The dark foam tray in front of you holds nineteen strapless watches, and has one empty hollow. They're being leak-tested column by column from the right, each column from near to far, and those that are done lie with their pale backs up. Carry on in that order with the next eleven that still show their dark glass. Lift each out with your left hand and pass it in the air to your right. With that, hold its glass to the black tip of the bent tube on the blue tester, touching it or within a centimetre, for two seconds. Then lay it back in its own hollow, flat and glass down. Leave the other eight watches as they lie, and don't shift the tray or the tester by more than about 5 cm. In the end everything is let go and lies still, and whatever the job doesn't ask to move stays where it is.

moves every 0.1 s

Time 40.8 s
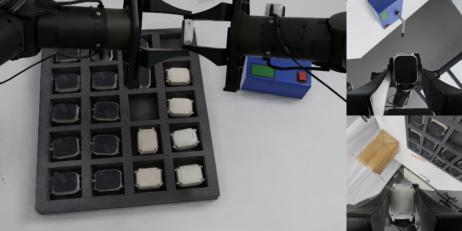C565 R512625341413537533496560420037 L512620339594529520503438578049

R525502489505499492490 L482504491500504505500
R534507483511497484490 L478512486501507511500
R539522482519493472490 L484534479503515522500
R541535485525491463490 L490551474505521531500
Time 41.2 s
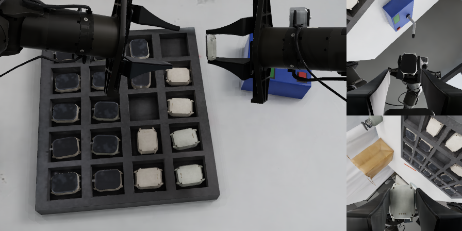C565 R523630336420549534513569429037 L507625333591541510521437575049

R543540492529490458490 L490561479508524538492
R545539497530489456490 L488566485510524541492
R546531501531486456490 L482565496513522543495
R545525503531484455490 L477561506516521543500
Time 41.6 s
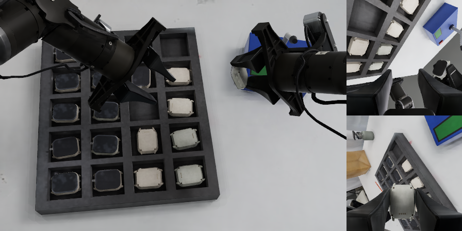C565 R538643335443570543556571457037 L504645327564577494566450556041

R542517505531482456490 L474552520520519542500
R540512508531481456490 L473545530524518541500
R538503512531481456490 L477534542528517539500
R536495515532482456490 L482526550531517537500
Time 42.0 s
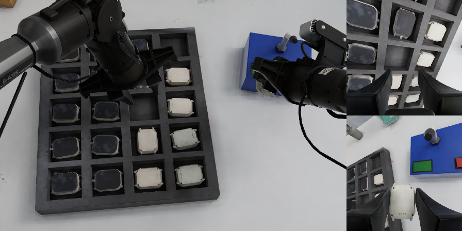C565 R551649337468576557590543493037 L495659334522597505594478527041

R537480520538493462490 L492519554532515531500
R539467525543503468490 L499516554531514526500
R528460524545496465490 L503517538522509515500
R517458522542488458490 L503519523512505507500
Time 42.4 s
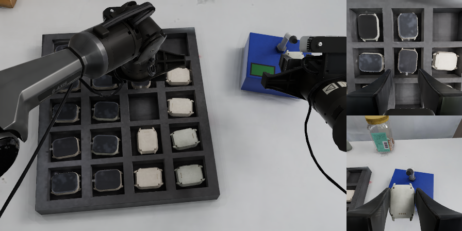C565 R562642344490553584599503510037 L494665346497596530600500509041

R505470521532485462490 L503513513506502501500
R497483522524485468490 L502509507503501500500
R496499521514490482490 L501505505
R499507518508495491490 L501504505
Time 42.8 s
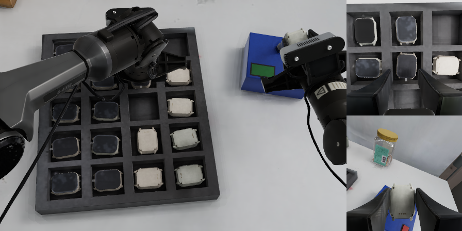C565 R562638351490535593592467522037 L494667348497595531600501508041

R501504512504499497490 L502504505
R501499507503500500490 L502504505
R501494504503500501490 L501503504
R501492504504500501490 L501502502
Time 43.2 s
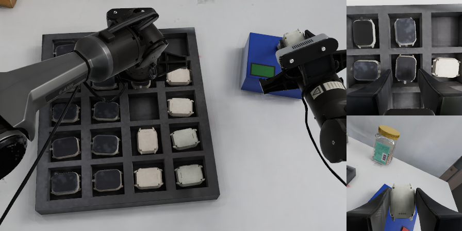C565 R562640352490535593591465523037 L494668349497594533600500508041

R501492504504501501490
R501493504504501501490
R501494503
R501496502
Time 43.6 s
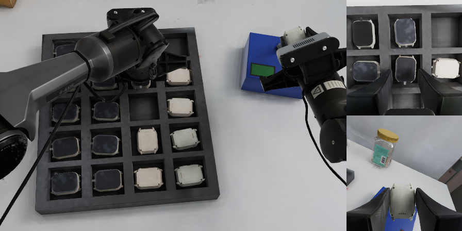C565 R562639353490533594591465522037 L494668349497594533600500508041

R501498501
hold
hold
hold
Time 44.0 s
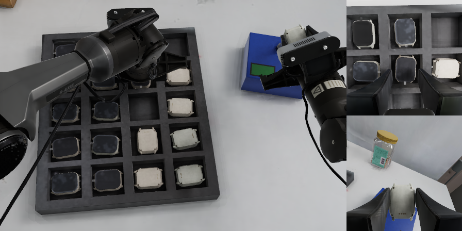C565 R562638353490532594591465522037 L494668349497594533600500508041

hold
L500502500
L500504500
L500506500
L500506500
L500505501
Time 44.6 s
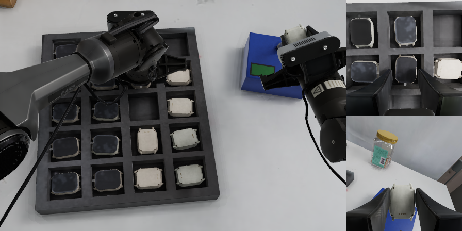C565 R562638353490532594591465522037 L494670349497594533600500508041

L500504501
L500505501
L499505500
L499506500
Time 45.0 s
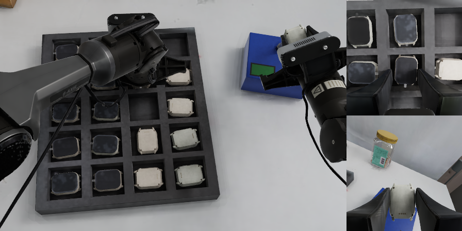C565 R562638353490532594591465522037 L494672349497594533600500508041

L500506501
L500506501
L500505501
L500503501
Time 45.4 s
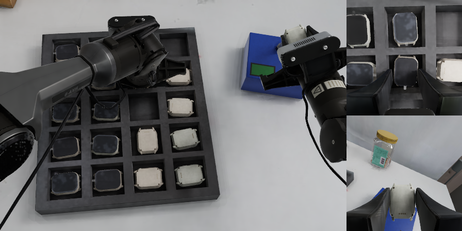C565 R562638353490532594591465522037 L494673349498594533600500507041

L499502500
hold
hold
L499501500501499500488
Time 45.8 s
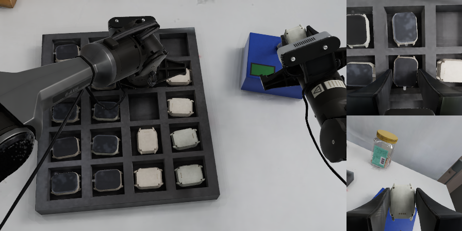C565 R562638353490532594591465522037 L494674349498594533600500508040

L499501500501499500488
L499500500500500500491
L499500500500500500491
L500500500500500500491
L500493500
L500486500
R499494494 L500473500
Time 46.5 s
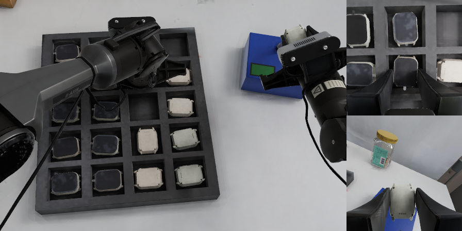C565 R562638353490532594591465521037 L494673349497594534600501508038

R498488489 L501459500
R473486485493494508490 L492454499497495495490
R449490482486489516490 L483456497493490490490
R423502484476484519490 L465467491486481482490
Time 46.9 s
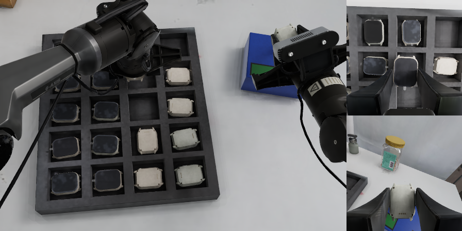C565 R552634350481538591593477529037 L490662348499596528599496515038

R410510486471482519490 L454475486482474476490
R409518482469481508490 L452479482480469471490
R413527478469479497490 L457480481481467468490
R423532472469483491490 L465475483485466466490
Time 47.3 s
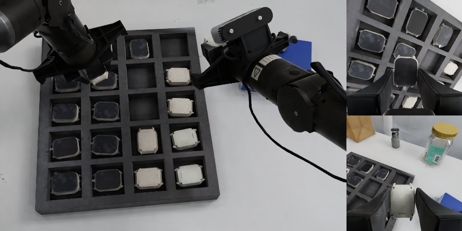C565 R522639345459560569586500551037 L473657342522597511582475552038

R431533468468488490490 L470470487489466465490
R446533469469503491490 L475466493493468466490
R457533472470513490490 L478465499497470468490
R470531481477525489490 L486470502500477476490
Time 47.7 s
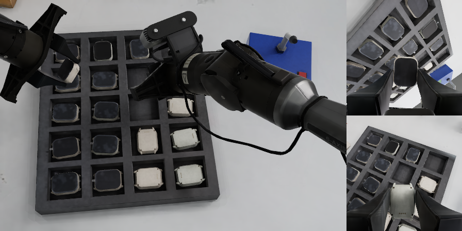C565 R502649336465582545587511547037 L463649339550585516544460580038

R478529487484532487490 L491475503502484483490
R487529495494533489490 L497482504503492491490
R493529500501531490490 L500487504503497495490
R500526501503520493490 L501490504503499497490
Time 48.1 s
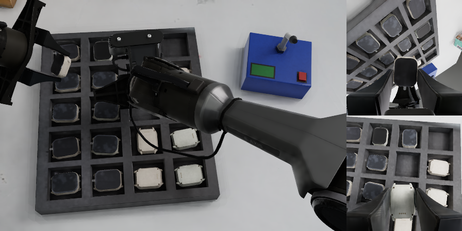C565 R495660334489588545599505515037 L461645339556580521531456584038

R504522501502510495490 L501491503502500498490
R506511501501503496490 L501492503
R506505499501501497490 L501492503
R505502499 L501492503
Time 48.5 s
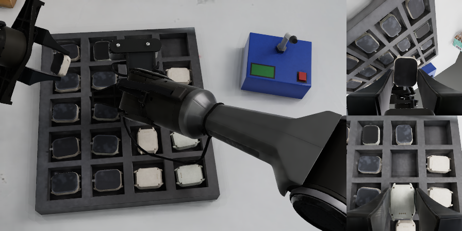C565 R495663335493588547600503508037 L461645339556580522531455584038

R505501498 L501493503
R504501498500499497490 L501495502
R504501498500499497490 L501497501
R504501498500499497490
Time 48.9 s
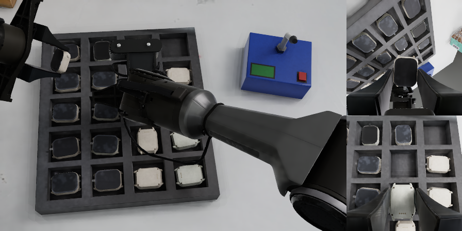C565 R496664335493588547600503508037 L461643340556579524530454583038

R504501498
R503500499
R502500499
hold
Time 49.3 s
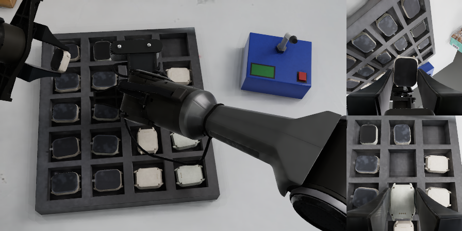C565 R496664335494588547600502508037 L461643340556579524530454583038

hold
R499505499501499499490
R498511498
R498516499
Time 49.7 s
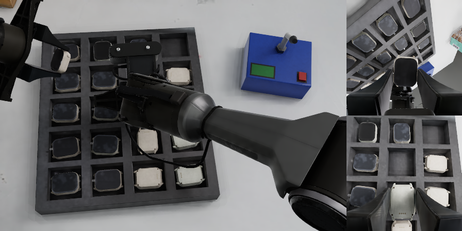C565 R497665334496588548600499510037 L461643340557579523530454583038

R498519499
R497518500
R496516501
R496513501
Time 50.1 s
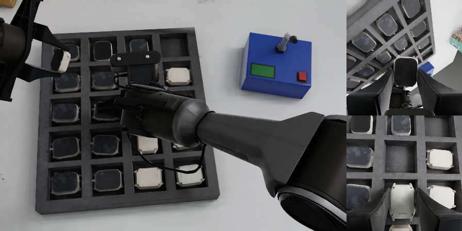C565 R497670334497588548600498510037 L461643340557579523530454583038

R496511501
R496509500
R496507500
R496505500
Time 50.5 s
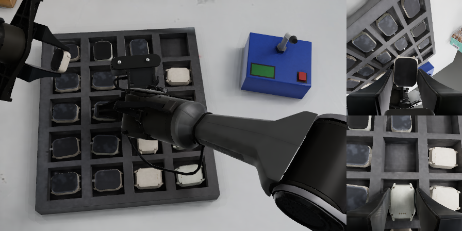C565 R497673334497588548600498510037 L461643340557579523530454583038

R496504500
R497504500500500502514
R497503500
R498503500
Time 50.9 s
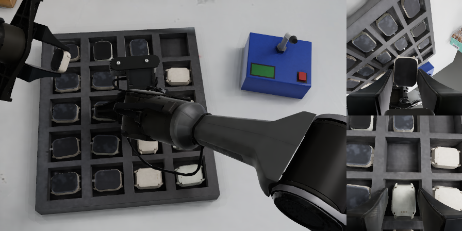C565 R496673334495588548599500510044 L461643340557579523530454583038

R500503500499500501496
R500502500
R500502500
hold
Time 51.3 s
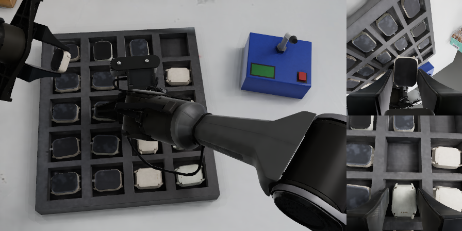C565 R496673334495588548599500510042 L461643340557579523530454583038

hold
hold
hold
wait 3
R500492500
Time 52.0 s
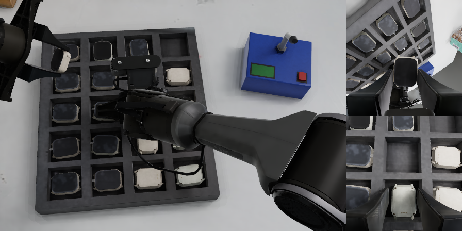C565 R496673334495588548599501510042 L461643340557579523530454583038

R499484500
R500469500
R499454501
R518456499494508503500
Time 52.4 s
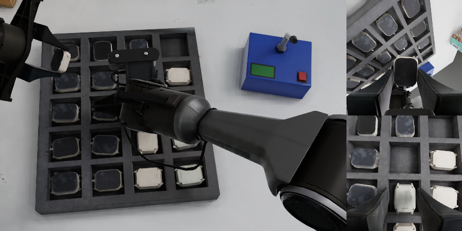C565 R496667334494589546599502510042 L461643340557579523530454583038

R537465495485516505500
R553479487475525511511
R558486479468529516511
R547485473466530524506 L507498501501500498490
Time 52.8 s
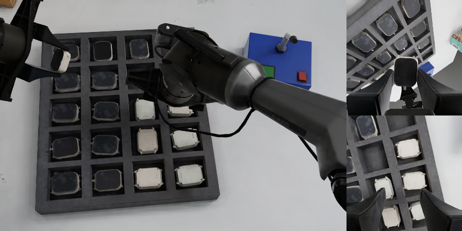C565 R511661331490597522597514479052 L461643340557579523530454583038

R536481469466529529500 L514496502501501495490
R520470474471528535500 L532490503501502489490
R509461479475527539500 L548484504501503485490
R503450491482526543500 L564479504501504479490
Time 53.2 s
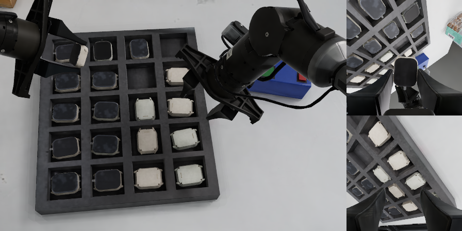C565 R519653324457590500572535440052 L472639341566571523526449582038

R500442500487526545500 L572475503500504476490
R502433513494526546500 L575472501499503474490
R505428521499526546500 L575469500498502474490
R505432527504525541500 L568470499497501475490
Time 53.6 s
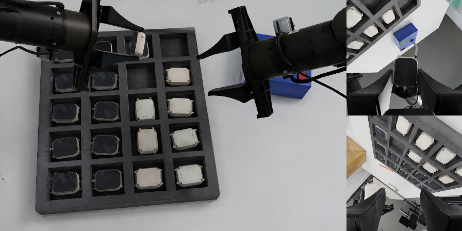C565 R521634330421559516524554419052 L497629340585549519514444582038

R504438530506523536500 L562472498497501477490
R494461522505514523500 L544480499497500483490
R486482515504506511500 L531487500498499488490
R487493506503501504500 L516495501499499494490
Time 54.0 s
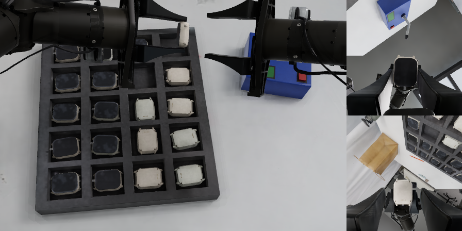C565 R519623338414538533495559420052 L512621339593533517504445583038

R491497500 L507500503
R495496499 L503503503
R497496498 L502504503
R497496498 L501504502
R497496498 L501504502
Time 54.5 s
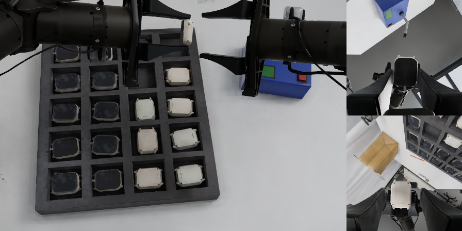C565 R518623338413537533495560420052 L513621339593531518503445583038

R497497498 L501504502
R498497498 L501503501
R499497499
R499498499
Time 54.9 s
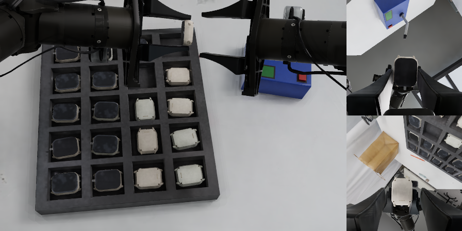C565 R518623338413537533495560420052 L513622340593532518503445583038

R499498499
R499498499
R499498499
R499498499
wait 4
R492504504
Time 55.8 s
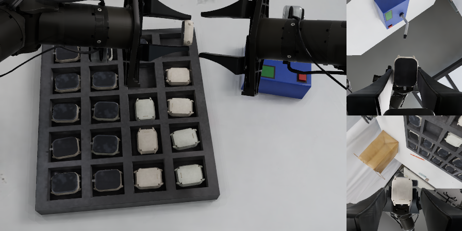C565 R517623338413536532496560420052 L513622340593532518503445583038

R484508508499500499500
R484510510
R488511511
R495508508499503499500
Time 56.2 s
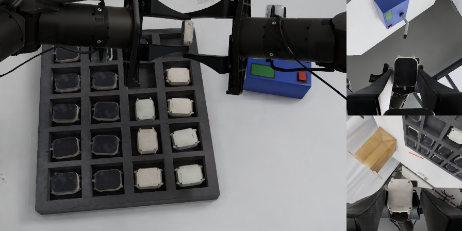C565 R512624339412537530498560420052 L513622340593532518503445583038

R499506507499503499500
R501504506
R502504505
R502504505
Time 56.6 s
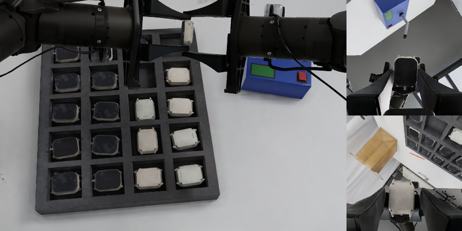C565 R511624340412537531497560420052 L513622340593532518503445583038

R502505504
R502504504500502499496
R501502502
hold
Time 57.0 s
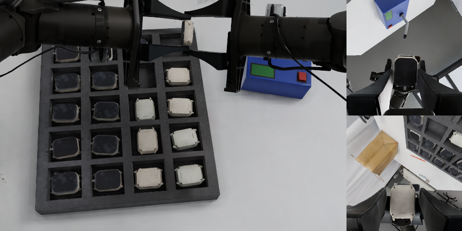C565 R512625341413538532496560420049 L513622340593532518503445583038

hold
hold
hold
R500501500500500500479
R500501500500500500479
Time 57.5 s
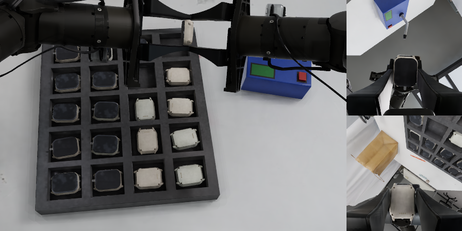C565 R512625341413538532496560420038 L513622340593532518502445583038

R500501499500500500490
R500501500500500500492
R500501500500500500492
R500501500500500500492
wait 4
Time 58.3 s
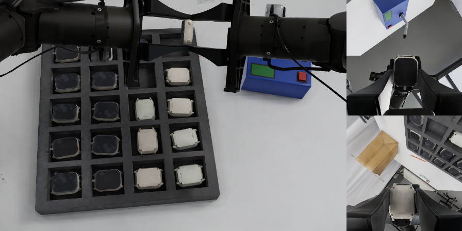C565 R512625341413537532496560420037 L513622340593532518502445583038

L500500499499500500514
L500500499499500500513
R507497497 L493498498500500500507
R513493494 L486496497
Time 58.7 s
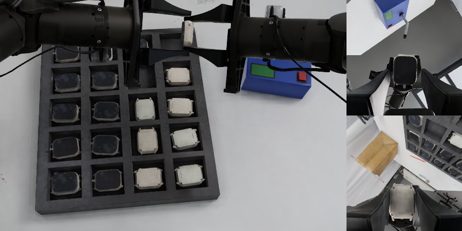C565 R512626341413538533495559420037 L513621339593531518502445584049

R525500489505498492490 L480500493502505505500
R535506483511496484490 L476505490504508510500
R541521482519492472490 L481525489509516521500
R543533483525490463490 L489539491513523529500
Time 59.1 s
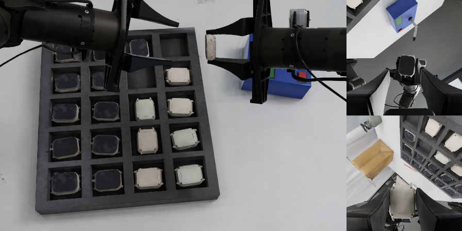C565 R523631337420549534511568428037 L507625336590543509520442579049

R545538490529489457490 L490551499516526536492
R547537495531488455490 L487560505517526540492
R548530500531486454490 L483560515518524541500
R547524503531483454490 L478557523520522541500
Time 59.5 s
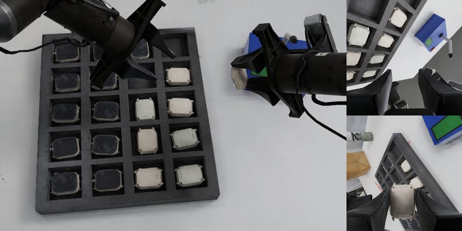C565 R538644334444571543555571455037 L504643338564576496565448556042

R544516506531481454490 L475549535522520541500
R542509508531480455490 L474543543524518541500
R539500512532480455490 L476534552527517540500
R538493515533481456490 L478528557529515539500
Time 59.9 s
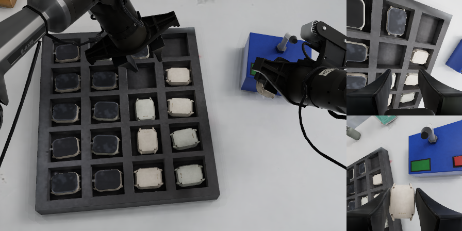C565 R552649336469576557590543491037 L497658351525596509593474527042

R538477521539492461490 L483523556529513534500
R539464525544502467490 L488521554527511530500
R527457525545495464490 L493519538519507518500
R515454522543486457490 L497518523511504509500
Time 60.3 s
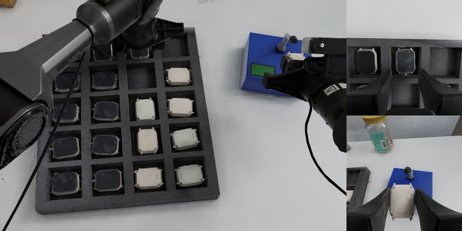C565 R563642343491554584600504508037 L493667363498596529599499511042

R502466522534482460490 L499509513506501502500
R494479523526483467490 L499504508504500501500
R493495521515488481490 L499502505503500501500
R497503519508494491490 L499501505
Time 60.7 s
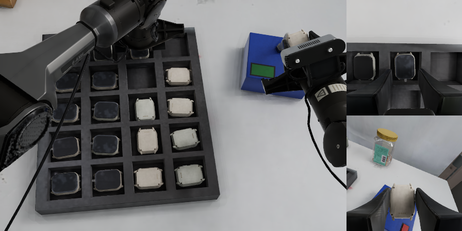C565 R562638350490535593592467522037 L493668365497595531599500511042

R500501513505497497490 L499501504
R500496508504499500490 L499501504
R499490506504499501490 L499501503
R499489505504499501490 L499501502
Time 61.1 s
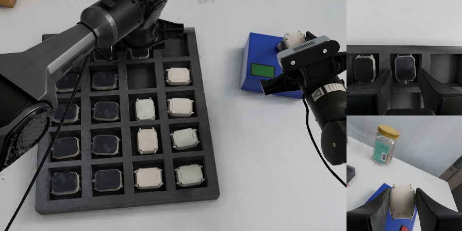C565 R562641351490535593591465523037 L493668366496594533599500511042

R499490505504500501490
R499490505504500501490
R500491504503500501490
R500494502
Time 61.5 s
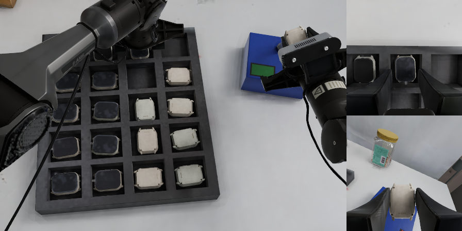C565 R562639353490533594591465522037 L493668366496594533599500511042

R500497501
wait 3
L499501501
L499503501
L499505501
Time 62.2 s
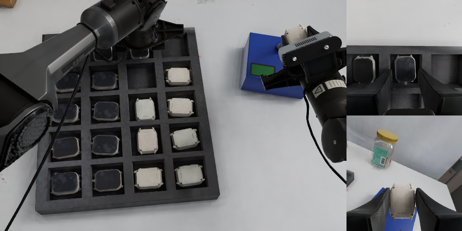C565 R562638353490532594591466522037 L493669366496594533599500510042

L499506500
L500505500
L500505501
L500505501
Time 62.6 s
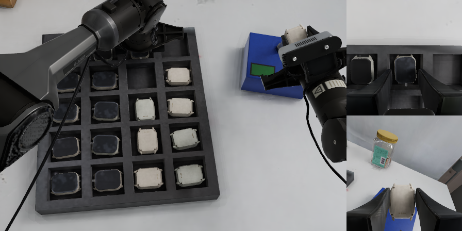C565 R562638353490532594591466522037 L493671366496594533599500510042

L500505501
L500506500
L499506500
L499505501
